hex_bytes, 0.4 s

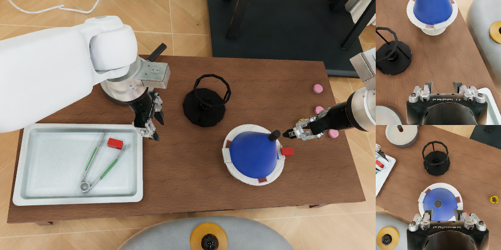R 338 577 272, -16 96 21, 88 4 48, 46. L 56 712 305, 40 91 -9, -21 -1 -98, 46. Camera 1068, 16 90 41, 98 -18 0

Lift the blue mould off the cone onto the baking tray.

7C690B7909088526B890AA5B7B17CE7F98427FE8B0
